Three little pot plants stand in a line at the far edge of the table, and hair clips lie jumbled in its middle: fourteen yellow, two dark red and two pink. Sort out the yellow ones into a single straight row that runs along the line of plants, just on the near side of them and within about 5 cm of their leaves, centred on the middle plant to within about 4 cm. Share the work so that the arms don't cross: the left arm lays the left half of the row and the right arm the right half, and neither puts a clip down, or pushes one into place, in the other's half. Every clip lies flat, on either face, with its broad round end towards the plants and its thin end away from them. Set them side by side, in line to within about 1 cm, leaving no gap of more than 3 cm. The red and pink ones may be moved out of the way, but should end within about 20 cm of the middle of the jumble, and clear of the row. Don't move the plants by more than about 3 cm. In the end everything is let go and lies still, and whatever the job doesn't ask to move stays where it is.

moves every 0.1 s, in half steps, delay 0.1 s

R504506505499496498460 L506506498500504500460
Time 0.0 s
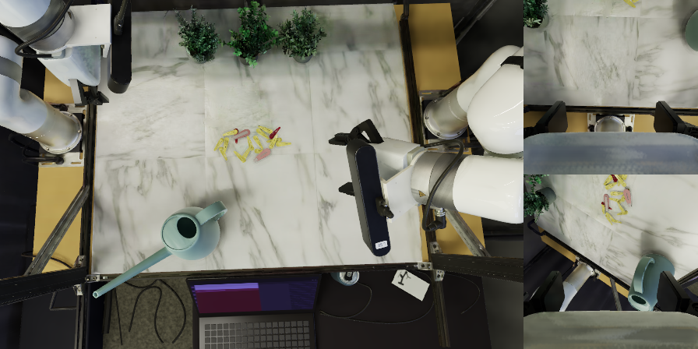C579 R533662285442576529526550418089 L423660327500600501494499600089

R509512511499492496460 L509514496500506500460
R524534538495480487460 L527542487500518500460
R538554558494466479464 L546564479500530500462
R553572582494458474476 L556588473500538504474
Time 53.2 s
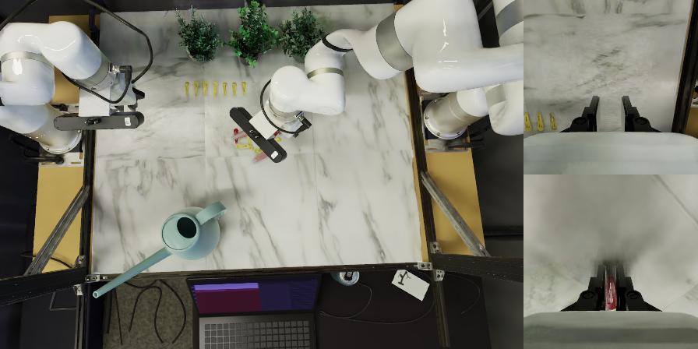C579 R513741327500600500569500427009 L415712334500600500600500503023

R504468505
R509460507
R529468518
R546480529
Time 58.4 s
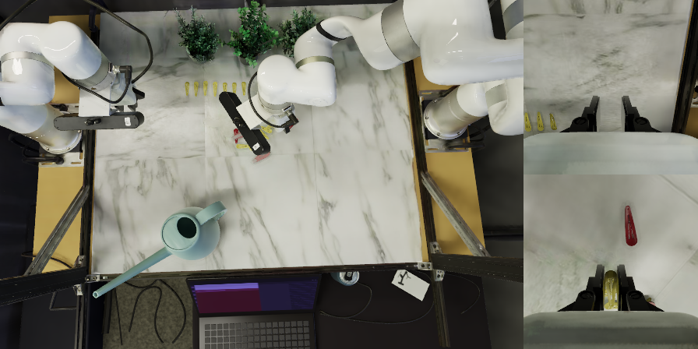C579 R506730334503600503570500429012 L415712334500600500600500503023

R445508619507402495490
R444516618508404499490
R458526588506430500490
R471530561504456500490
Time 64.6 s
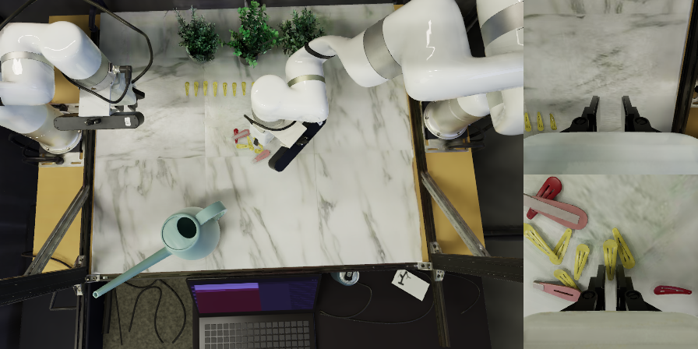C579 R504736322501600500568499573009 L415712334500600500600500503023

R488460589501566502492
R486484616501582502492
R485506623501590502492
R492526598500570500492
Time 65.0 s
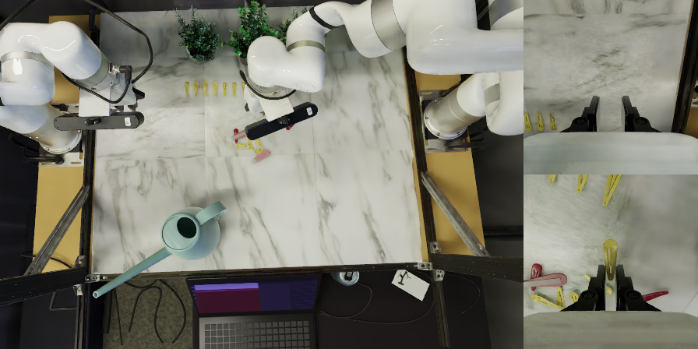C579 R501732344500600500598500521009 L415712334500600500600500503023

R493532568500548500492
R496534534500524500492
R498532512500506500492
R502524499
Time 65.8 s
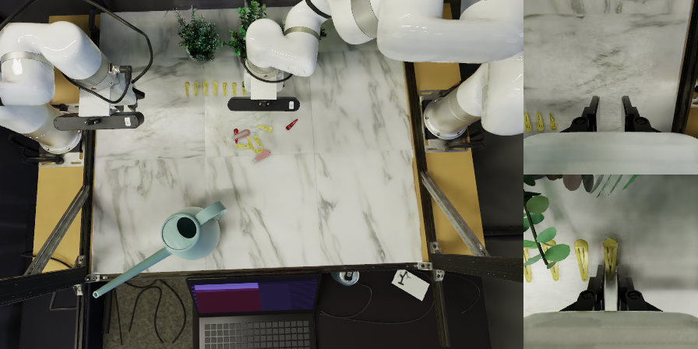C579 R501740353500600500600500500016 L415712334500600500600500503023

hold
hold
hold
hold
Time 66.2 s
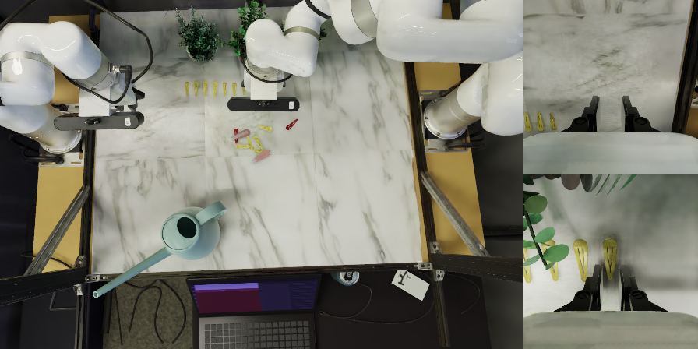C579 R501740353500600500600500500016 L415712334500600500600500503023

R500492500
R500482500
R499468498500508500500
R500460494500514500500
R498460479501540502509
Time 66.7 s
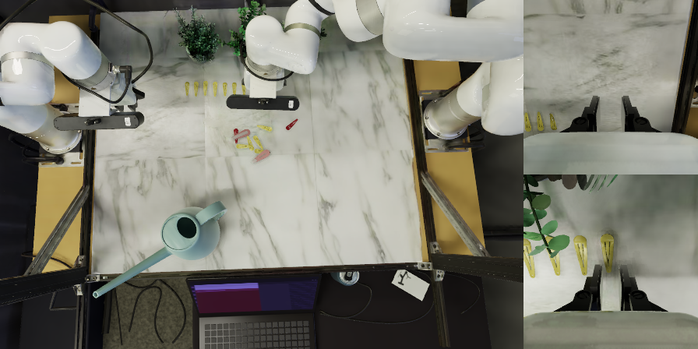C579 R501735352501600500600499494016 L415712334500600500600500503023

R498462468501566502509
R502476458498582501507
R502488452498592501500
R505498448500596500500
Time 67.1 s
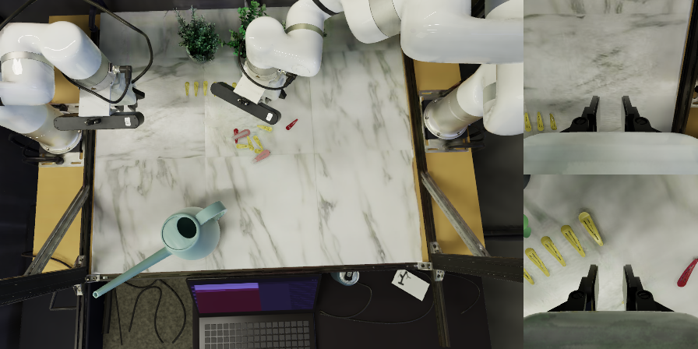C579 R501730344500600500577500436024 L415712334500600500600500503023

R507500448500596500500
R506502450500594500500
R506502450500594500500
R505504455500584500500
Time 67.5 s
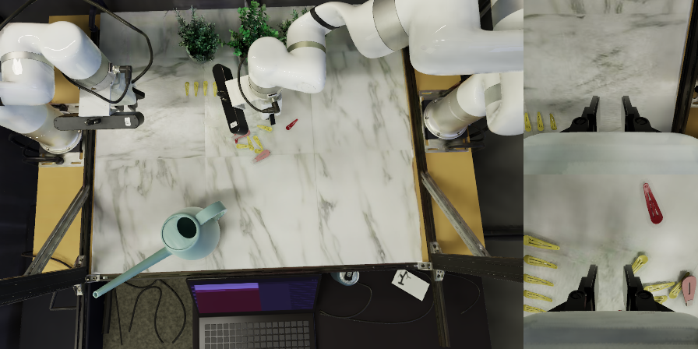C579 R502730333500600500511500401025 L415712334500600500600500503023

R504502462499570498500
R504502477499542498500
R499502487500520500500
R500502496500508500500
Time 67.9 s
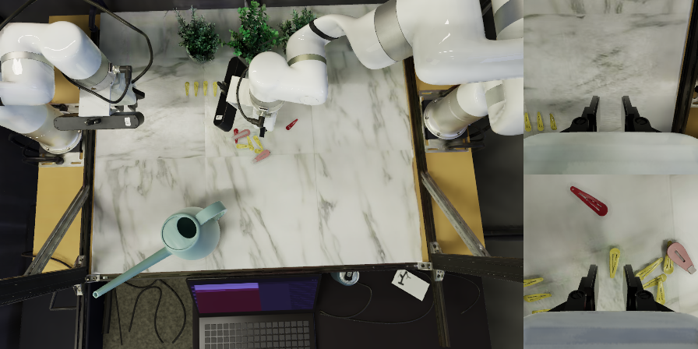C579 R502730328500600500476500403025 L415712334500600500600500503023

hold
hold
hold
R500512500
R500522500
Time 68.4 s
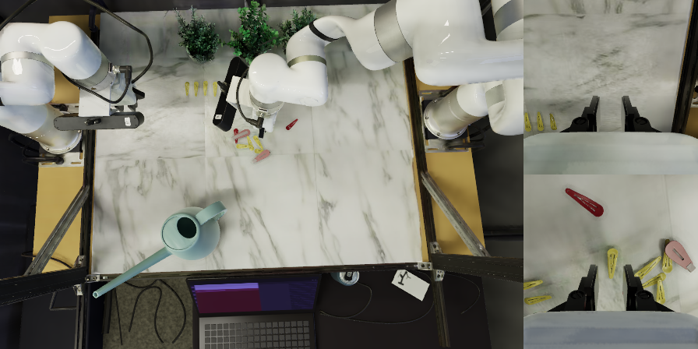C579 R502731328500600500476500403025 L415712334500600500600500503023

R503536501
R504542500
R506540500
R504532500
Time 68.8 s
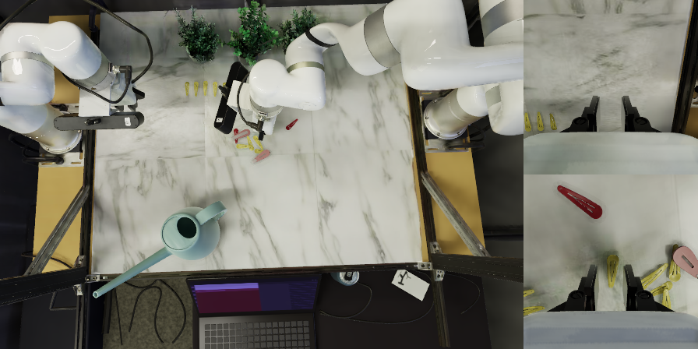C579 R502738328500600500476500403025 L415712334500600500600500503023

R502520499
R502514499
R500506500500502500475
R500504500500502500475
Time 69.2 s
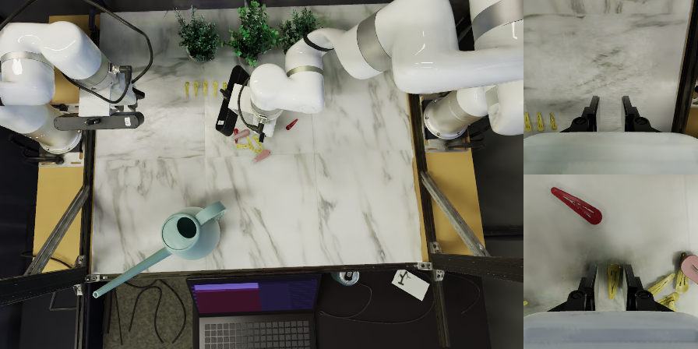C579 R502741328500600500475500403016 L415712334500600500600500503023

R500502500500500500485
R502502499500500500489
R502502499500500500489
R502502499500500500489
hold
R502492499
R502484499
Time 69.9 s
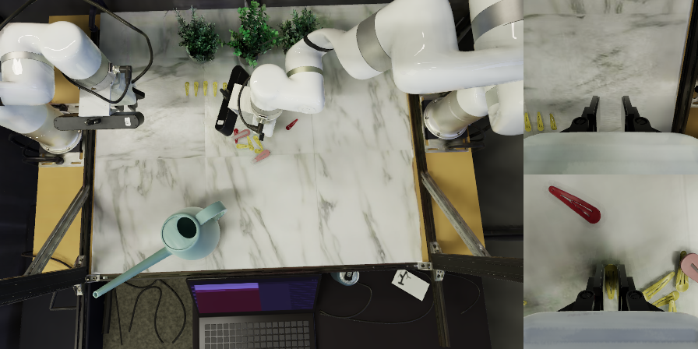C579 R503741328500600500475500403012 L415712334500600500600500503023

R500468504500492500490
R497456510500484500490
R499452529501454502490
R501456545501426502490
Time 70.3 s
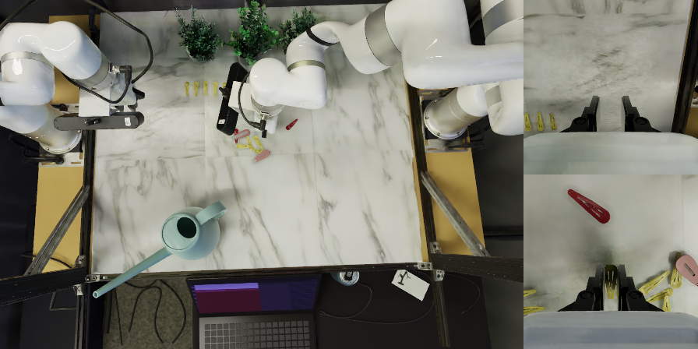C579 R503733330501600500495500400012 L415712334500600500600500503023

R507472560499410503490
R509486565499396503490
R512496568500396500490
R506498543500438500490
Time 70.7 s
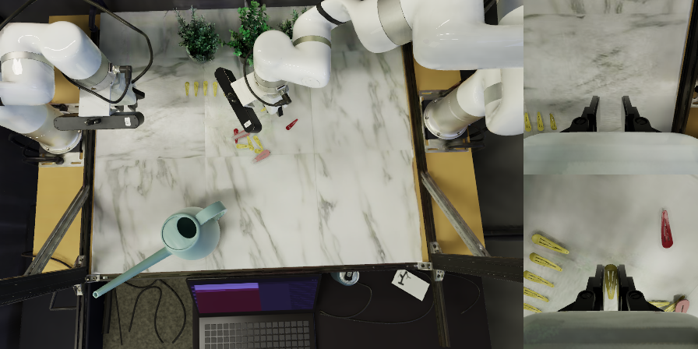C579 R505730343500600500566500424012 L415712334500600500600500503023

R505500543500438500490
R508510557500404500490
R510518567500400500490
R509528548500426500490
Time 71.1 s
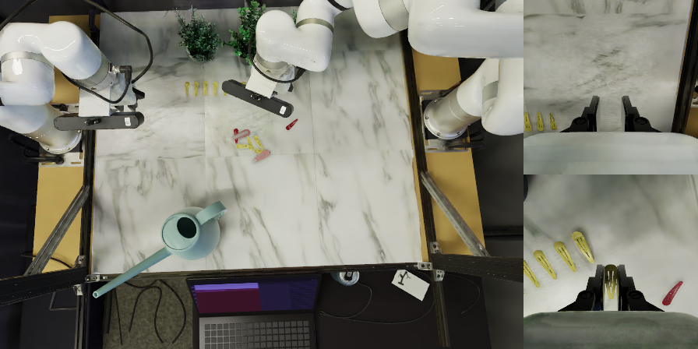C579 R507732354500600500598500479012 L415712334500600500600500503023

R507532534500452500490
R505534517500476500490
R502532506
R502524499
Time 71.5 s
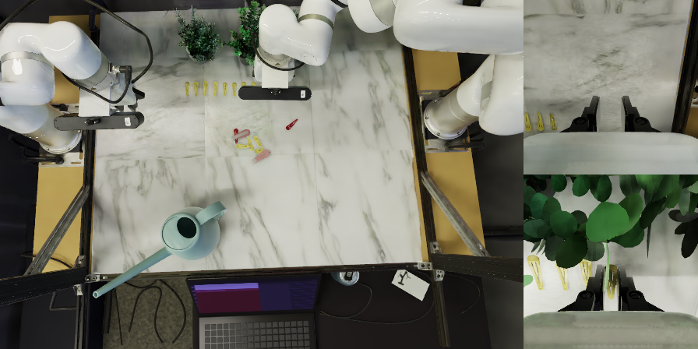C579 R507738358500600500600500499012 L415712334500600500600500503023

R502518499
R500508500500500500514
R500502500500498500507
R498500501500498500505
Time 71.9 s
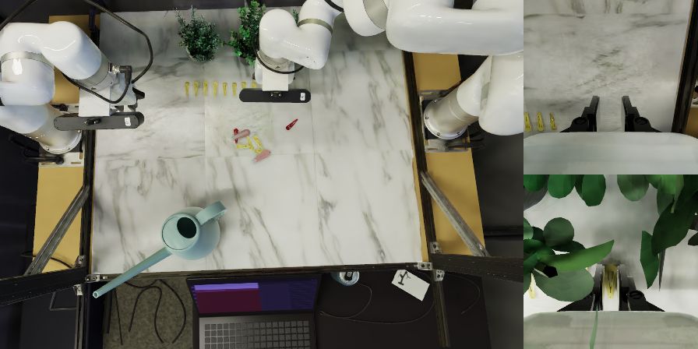C579 R508741358500600500600500500019 L415712334500600500600500503023

hold
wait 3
R500490500
R500482500
R496468491501506502500
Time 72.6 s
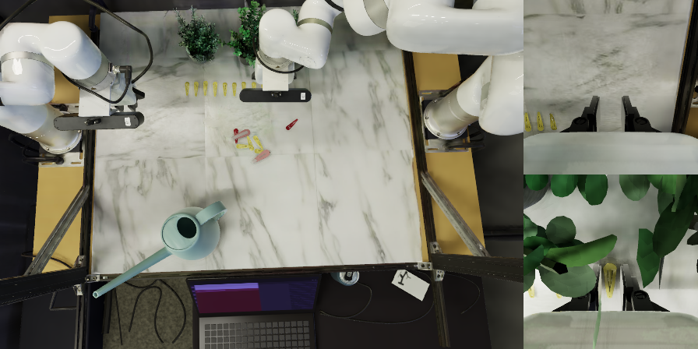C579 R508739358500600500600500500019 L415712334500600500600500503023

R495458483500510500500
R485456446500528500509
R472460414501546502509
R466474384501554502507
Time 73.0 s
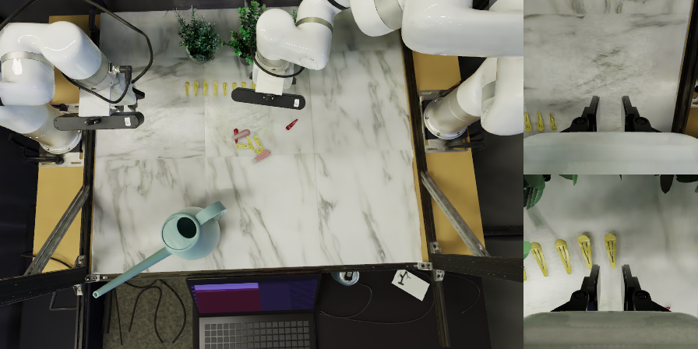C579 R505731348501600500597499477026 L415712334500600500600500503023

R464488372501562502500
R465498365500564500500
R465500365500564500500
R467500382500556500500
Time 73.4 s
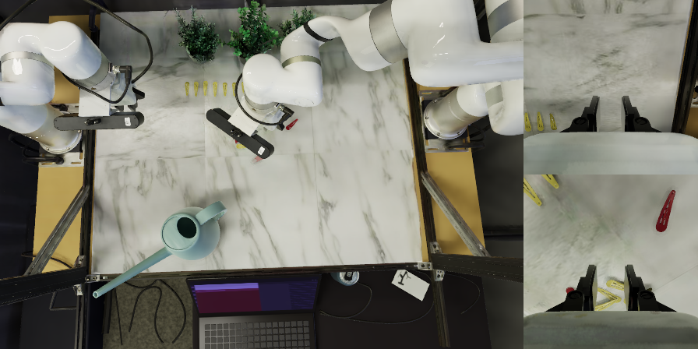C579 R498729320500600500573500432027 L415712334500600500600500503023

R473500396500548500500
R483502436500528500500
R491502467500510500500
R496502491500506500500
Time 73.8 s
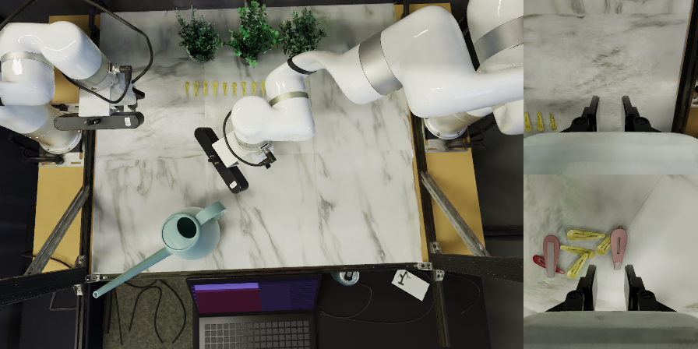C579 R494730306500600500555500416027 L415712334500600500600500503023

R499500496
hold
hold
R499514496
R498526494
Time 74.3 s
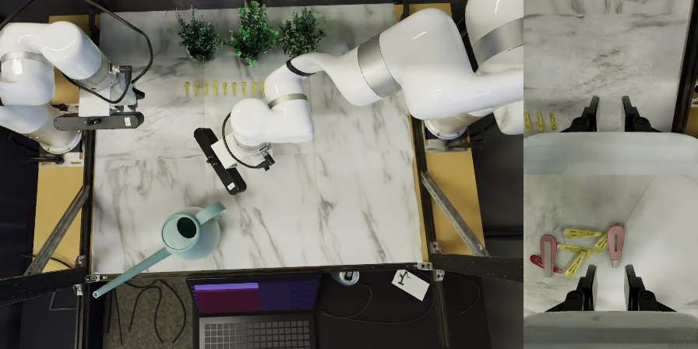C579 R493730305500600500554500416027 L415712334500600500600500503023

R498540490
R495544487
R499540492
R501530497
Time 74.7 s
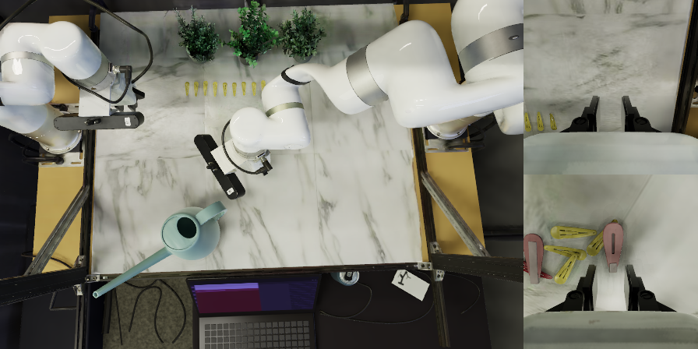C579 R493738303500600500554500416027 L415712334500600500600500503023

R502520499
R502514499
R500506500500500500473
R500502500500500500473
